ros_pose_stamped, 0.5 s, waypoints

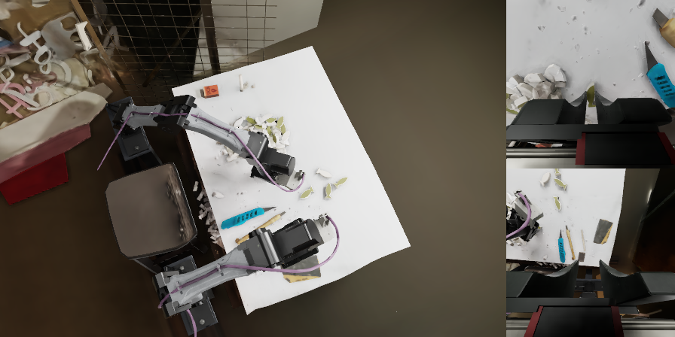R 315 -310 273, 47 2 -88, 2 -100 -1, 43. L 363 -42 26, 18 -19 -96, -74 -67 0, 17. Camera 175 -382 1405, 12 26 -96, 92 -40 0
right_pose: {position: {x: 0.3154, y: -0.3098, z: 0.2729}, orientation: {x: -0.969, y: -0.011, z: -0.245, w: 0.008}}
right_gripper: {position: 0.0433}
left_pose: {position: {x: 0.3632, y: -0.0420, z: 0.0255}, orientation: {x: 0.906, y: -0.403, z: 0.122, w: 0.053}}
left_gripper: {position: 0.0169}

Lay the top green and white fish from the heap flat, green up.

right_pose: {position: {x: 0.3154, y: -0.3098, z: 0.2730}, orientation: {x: -0.969, y: -0.010, z: -0.246, w: 0.008}}
right_gripper: {position: 0.0444}
left_pose: {position: {x: 0.3631, y: -0.0419, z: 0.0256}, orientation: {x: 0.906, y: -0.403, z: 0.121, w: 0.053}}
left_gripper: {position: 0.0434}
